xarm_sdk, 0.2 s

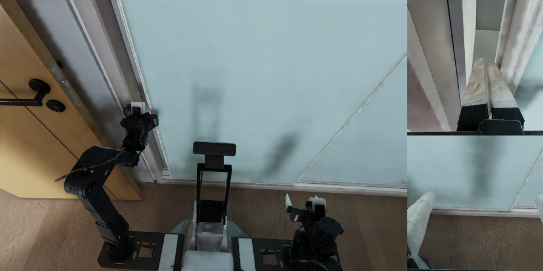R 140 -334 644, 93 1 -36, 2 -100 1, 97. L 443 271 768, 100 0 -9, 0 -100 0, 0. Camera -142 21 1478, 54 2 -84, 5 -100 1
right.set_servo_cartesian([140.0, -333.6, 643.6, 179.1, -69.1, 1.9])
right.set_gripper_position(816)
left.set_servo_cartesian([442.9, 271.3, 768.3, -177.8, -84.9, -2.1])
left.set_gripper_position(0)

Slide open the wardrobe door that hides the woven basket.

right.set_servo_cartesian([159.3, -331.2, 670.9, 177.6, -70.3, 5.1])
right.set_gripper_position(759)
left.set_servo_cartesian([444.9, 230.6, 765.4, -179.0, -84.9, -6.1])
